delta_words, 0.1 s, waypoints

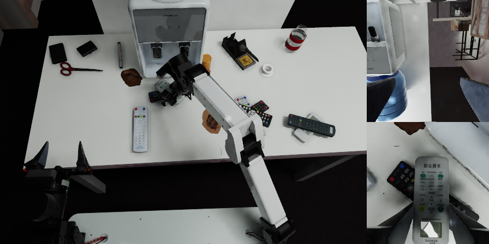R -20 856 511, -33 90 28, 65 0 76, 50. L -316 690 238, -2 0 100, -100 -4 -2, 88. Camera 893, 2 91 41, 100 -3 0

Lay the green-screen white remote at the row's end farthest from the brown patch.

R right 2 up 16 near 14 tipaway 0 close 42 L right 0
